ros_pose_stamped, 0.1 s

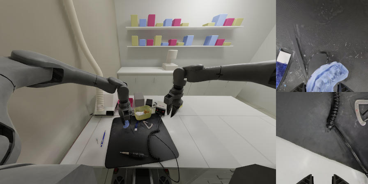R 325 -228 179, 0 0 -100, 85 53 0, 23. L 318 124 90, 4 0 -100, -28 96 -1, 39. Base. Camera -118 26 646, 86 0 -50, 0 -100 0
right_pose: {position: {x: 0.3249, y: -0.2283, z: 0.1792}, orientation: {x: -0.485, y: -0.874, z: 0.002, w: 0.001}}
right_gripper: {position: 0.0230}
left_pose: {position: {x: 0.3183, y: 0.1238, z: 0.0896}, orientation: {x: -0.140, y: 0.990, z: -0.001, w: 0.021}}
left_gripper: {position: 0.0390}
base: {forward: 0.0000, left: 0.0000, turn_left: 0.000}

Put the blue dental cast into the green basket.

right_pose: {position: {x: 0.3248, y: -0.2283, z: 0.1794}, orientation: {x: -0.485, y: -0.875, z: 0.002, w: 0.000}}
right_gripper: {position: 0.0227}
left_pose: {position: {x: 0.3386, y: 0.1057, z: 0.1102}, orientation: {x: -0.142, y: 0.989, z: 0.000, w: 0.033}}
left_gripper: {position: 0.0000}
base: {forward: -0.0003, left: 0.0002, turn_left: 0.000}
